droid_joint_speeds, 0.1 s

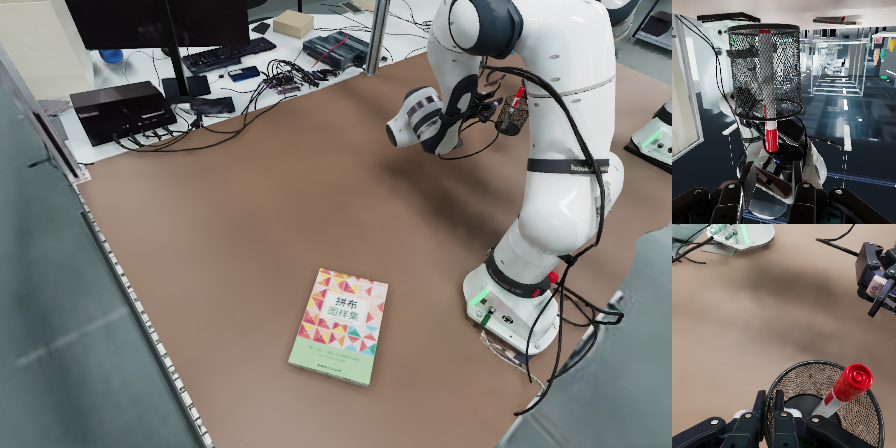R joints 30 11 24 -128 60 146 -107, 293 12 197, -23 60 -77, 93 36 0, 9. L joints 6 32 -24 -130 -87 92 -21, 372 119 230, -27 -95 17, 96 -27 0, 33. Camera -54 1148 773, 46 -46 -76, -64 -77 8

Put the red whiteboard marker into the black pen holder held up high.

[-0.09, -0.21, 0.00, -0.26, 0.04, -0.25, -0.38, 0.99, 0.14, -0.08, 0.10, 0.08, 0.18, -0.16, -0.16, 0.62]
